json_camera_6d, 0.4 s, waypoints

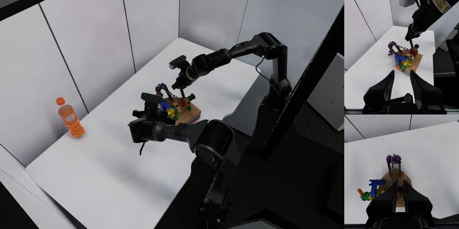R 31 -133 1059, -37 22 90, 74 -51 43, 11. L -51 -7 936, 22 -25 94, 96 22 -17, 39. Camera 937, 0 -62 -78
{"right": {"position": [0.031, -0.133, 1.059], "rotation": [-0.560, -0.828, -0.023, 0.743, -0.514, 0.429], "gripper": 0.011}, "left": {"position": [-0.051, -0.007, 0.936], "rotation": [0.161, -0.943, -0.291, 0.961, 0.217, -0.170], "gripper": 0.039}}

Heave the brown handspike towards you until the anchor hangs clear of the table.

{"right": {"position": [0.077, -0.094, 1.029], "rotation": [-0.532, -0.840, -0.109, 0.742, -0.524, 0.418], "gripper": 0.005}, "left": {"position": [-0.051, -0.008, 0.936], "rotation": [0.164, -0.942, -0.292, 0.961, 0.219, -0.169], "gripper": 0.040}}
